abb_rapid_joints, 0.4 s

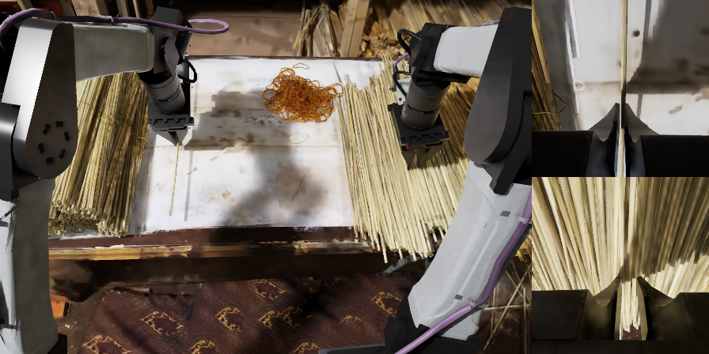R joints -15 111 80 -47 11 -12, 349 -362 52, 15 -23 -96, -8 -97 23, 16. L joints -17 124 95 -39 -4 -16, 446 91 36, 37 -4 -93, -2 -100 3, 4. Camera -75 -4 571, 61 -11 -79, -10 -99 6
T_ROB_R: MoveAbsJ [-14.7,111.2,79.7,-46.6,11.0,-12.4], vmax, fine, tool0;
T_ROB_R: g_MoveTo 15.8;
T_ROB_L: MoveAbsJ [-17.5,123.9,94.6,-39.3,-4.1,-15.9], vmax, fine, tool0;
T_ROB_L: g_MoveTo 3.8;

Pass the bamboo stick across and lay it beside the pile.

T_ROB_R: MoveAbsJ [-14.7,113.4,79.8,-46.9,10.7,-12.4], vmax, fine, tool0;
T_ROB_R: g_MoveTo 15.6;
T_ROB_L: MoveAbsJ [-16.1,126.1,93.2,-38.1,-6.3,-14.1], vmax, fine, tool0;
T_ROB_L: g_MoveTo 0.0;
